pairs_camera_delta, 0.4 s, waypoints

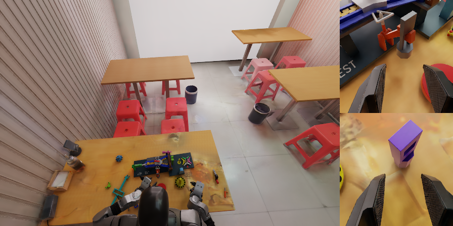R 177 498 942, 29 5 95, 90 32 -29, 38. L -107 452 971, 52 -20 83, 81 42 -41, 41. Camera 1085, -3 -67 -74

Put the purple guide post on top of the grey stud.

R: position x=+16 y=+4 z=+41 rotation rx=+2.4 ry=+2.2 rz=-1.8 grip=+1 | L: position x=+0 y=+0 z=+0 rotation rx=+0.1 ry=+0.1 rz=+0.1
